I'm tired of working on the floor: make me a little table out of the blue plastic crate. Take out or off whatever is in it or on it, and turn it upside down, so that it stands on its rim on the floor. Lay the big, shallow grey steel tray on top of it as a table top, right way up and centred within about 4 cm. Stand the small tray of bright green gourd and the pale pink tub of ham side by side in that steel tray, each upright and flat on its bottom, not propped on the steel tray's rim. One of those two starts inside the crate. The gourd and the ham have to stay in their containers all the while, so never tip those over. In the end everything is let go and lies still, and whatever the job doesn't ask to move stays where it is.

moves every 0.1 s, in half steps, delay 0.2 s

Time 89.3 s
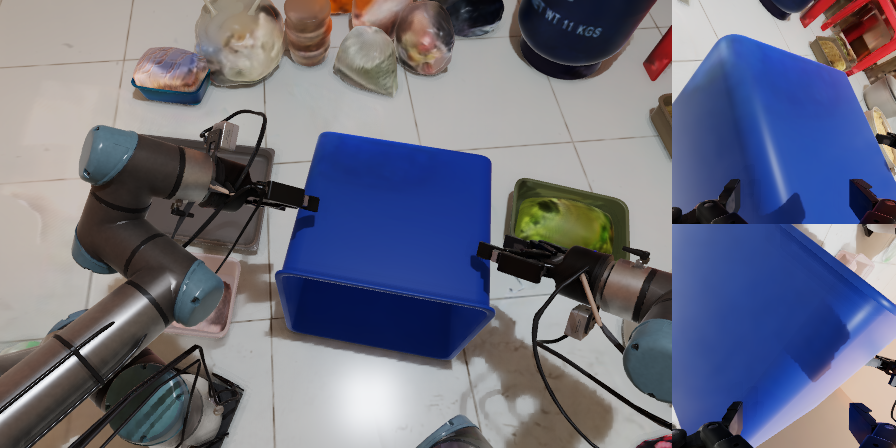C563 R563673329430546555430441460088 L490672345577562511561431460088

R553442468 L443432497
R539454475 L458446497
R520472484 L476466496
R508484492 L491482498
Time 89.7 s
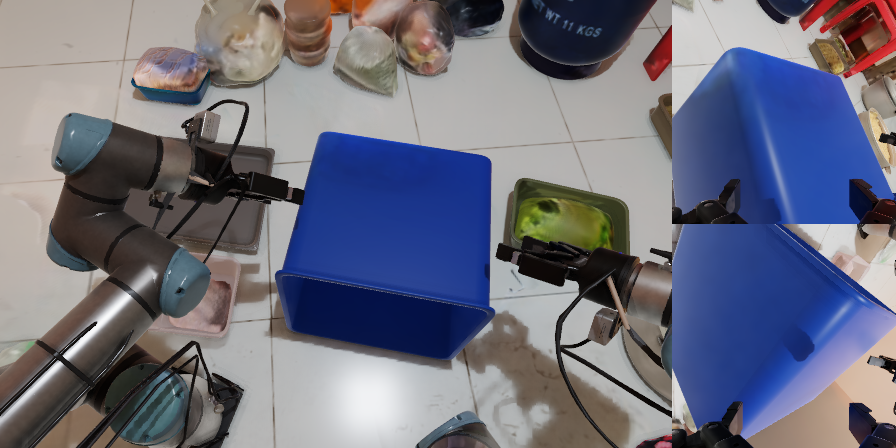C563 R569667326430546555430441460088 L483665345577562511561431460088

R503492497 L498490499
R499496498 L500496500
hold
hold
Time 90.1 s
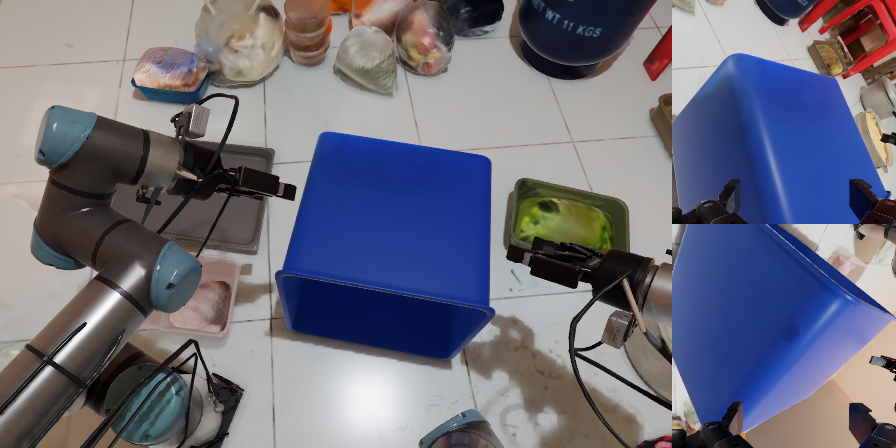C563 R570666325430546555430441460088 L482663345577562511561431460088

hold
R512500520489500505500 L503504524488498501500
R523502537476500509500 L505508546476494503500
R541506574455500517500 L508518589455492504500
R558510604438500524500 L512524623440488507500
R568518633423500528500 L514534654425488506500
